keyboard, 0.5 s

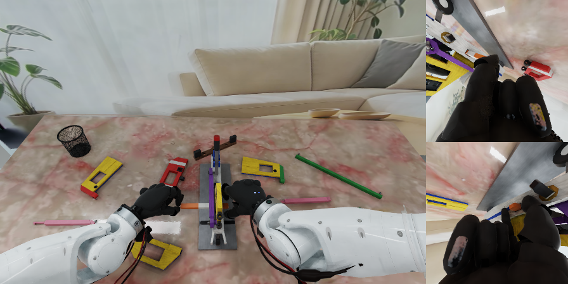R 50 614 324, -66 75 -2, 3 0 -100, 33, tips -4 -133 192, 7 -169 187, -26 -133 97, -14 -131 88, 7 -125 77. L -84 613 328, 78 62 5, -5 -1 100, 0, tips -24 142 186, -26 133 172, -41 124 94, -31 126 85, -12 122 85. Camera 689, 1 73 68, 100 -1 0

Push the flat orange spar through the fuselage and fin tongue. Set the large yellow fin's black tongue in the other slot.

R> x1 L> a3 r2 s4 e1
